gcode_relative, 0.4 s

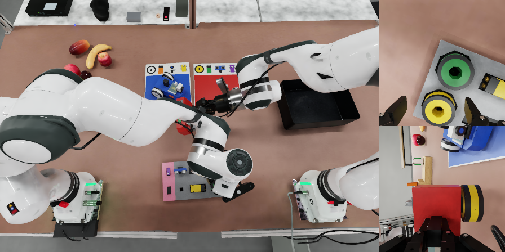R 311 18 165, -2 90 -43, 1 -43 -90, 19. L 43 -108 84, 3 -2 -100, -41 91 -3, 85. Camera -56 18 936, 36 1 -93, 0 -100 -2

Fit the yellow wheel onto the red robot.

T1 G91 G1 X0.0 Y0.0 Z0.0 A0.0 B0.0 C0.0 S0.0
T2 G91 G1 X20.6 Y1.7 Z-20.4 A0.1 B-0.1 C-0.1 S84.8
